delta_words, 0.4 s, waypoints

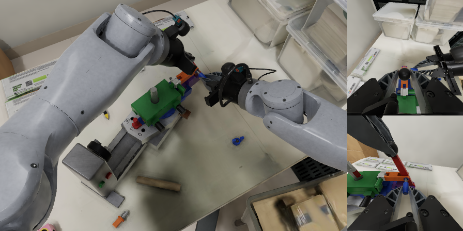R 85 663 457, -58 49 65, 75 0 66, 12. L 34 597 469, 48 76 44, 67 0 -74, 27. Camera 809, 0 89 46, 100 0 0

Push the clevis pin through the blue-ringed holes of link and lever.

R left 6 away 7 tipaway 0 close 12 L right 2 near 1 tipaway 0 close 27
